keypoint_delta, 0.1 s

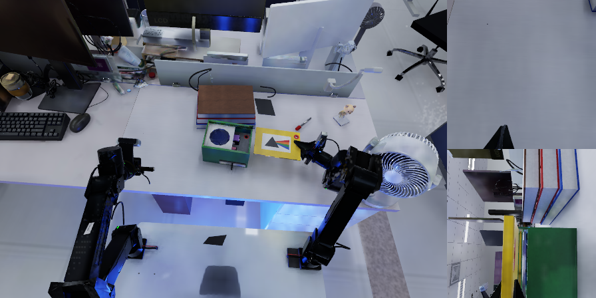R 308 817 530, -79 0 62, 0 100 0, 6. L -291 776 416, 4 71 70, 100 1 -6, 0. Camera 932, 2 85 52, 100 -2 0

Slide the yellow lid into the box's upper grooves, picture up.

R494500499502507502501495502 L500500500499500500499500500
